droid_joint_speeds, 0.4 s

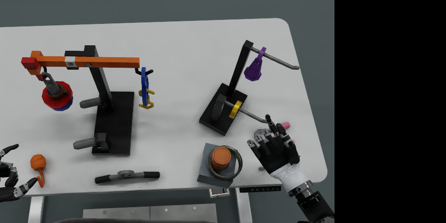R joints -22 -49 67 95 17 38 12, 350 -301 256, 62 1 78, 77 16 -62, 38, tips -68 110 188, -75 171 204, -73 119 151, -92 124 140, -112 128 130. L joints 29 37 -71 -98 56 13 -27, 320 275 161, 48 -85 20, 87 49 -2, 91, tips 46 89 183, 46 210 187, 53 127 144, 74 131 135, 95 135 126. Camera 82 -48 894, 44 -3 -90, -7 -100 0

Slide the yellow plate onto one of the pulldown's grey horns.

[0.06, 0.66, -0.26, 0.60, 0.73, -0.51, 0.30, 0.68, 0.000, 0.002, -0.001, -0.001, -0.007, 0.000, 0.000, 0.000, 0.000, 0.000, 0.000, 0.000, 0.000, 0.000, 0.000, 0.00, 0.00, 0.00, 0.00, 0.00, 0.00, 0.00, 0.00, 0.000, 0.000, 0.000, 0.000, 0.000, 0.000, 0.000, 0.000, 0.000, 0.000, 0.000, 0.000, 0.000, 0.000, 0.000]
